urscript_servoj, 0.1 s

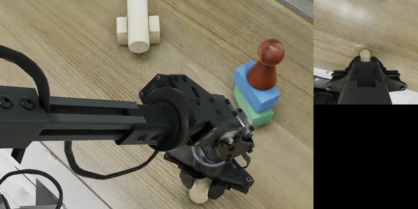R joints -21 -5 46 1 47 -40, 203 -79 51, 0 0 -100, 31 -95 0, 19. Camera 24 -171 601, 35 32 -88, 68 -73 0
servoj([-0.3715, -0.0827, 0.8109, 0.0172, 0.8272, -0.7057])
rq_move(158)

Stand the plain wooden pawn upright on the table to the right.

servoj([-0.3695, -0.0677, 0.8107, 0.0249, 0.8207, -0.7015])
rq_move(190)
